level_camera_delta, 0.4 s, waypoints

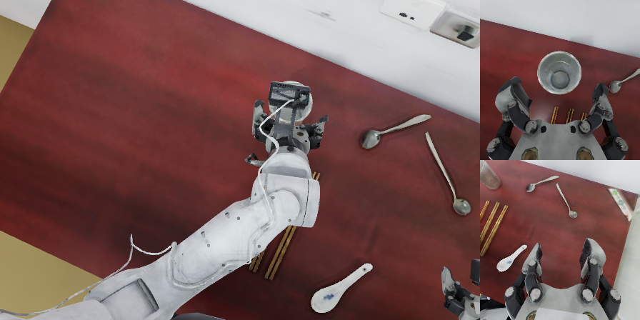R 398 982 7, 6 66 75, 100 0 -7, 76. L 97 1027 310, 10 62 78, 99 1 -13, 120. Camera 1142, 0 98 21, 100 0 0

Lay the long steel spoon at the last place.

R525536652463459496458 L442449452480546506501
